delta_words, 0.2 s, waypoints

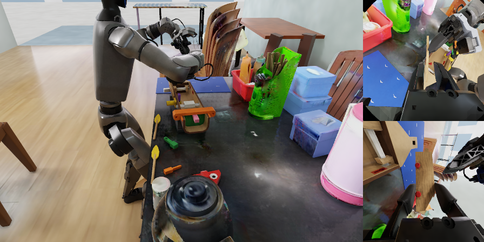R 58 335 991, -1 50 87, -6 -87 50, 38. L 29 306 1048, 41 56 -72, -69 -32 -65, 18. Camera 519, 0 54 84, 100 0 0

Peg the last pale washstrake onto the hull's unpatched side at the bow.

R left 1 up 8 away 3 tipaway 1 tipright 1 close 38 L right 6 down 11 near 9 tipnear 1 tipright 1 open 1
